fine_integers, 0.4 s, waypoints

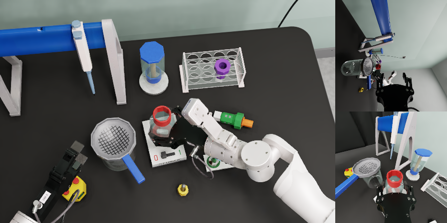R 540 -47 91, 57 73 -37, 79 -62 0, 71. L 424 124 268, 81 -58 -5, -2 -10 99, 70. Camera 179 -19 1007, 39 -4 -92, -11 -99 0
54013,-4714,9082,-20318,-9900,-13712,7060,42402,12386,26823,15285,6974,7984,7018

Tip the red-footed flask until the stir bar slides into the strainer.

54047,-4727,9050,-20294,-9897,-13731,4538,42410,12399,26816,15289,6975,7988,7092
